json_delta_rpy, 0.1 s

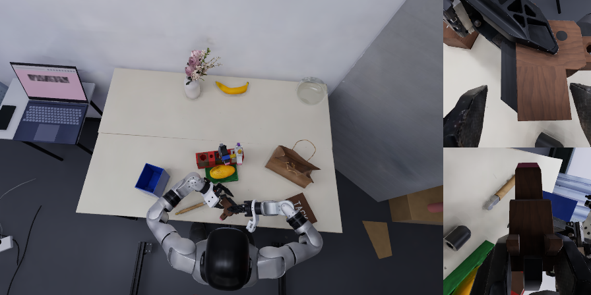R 183 -14 114, -3 90 -43, -21 42 88, 26. L 207 7 116, -33 -80 -50, -71 56 -43, 61. Camera 66 27 1124, 35 2 -93, 8 -100 1

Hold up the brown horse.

{"right": {"grip": 0.00}, "left": {"grip": 0.75}}
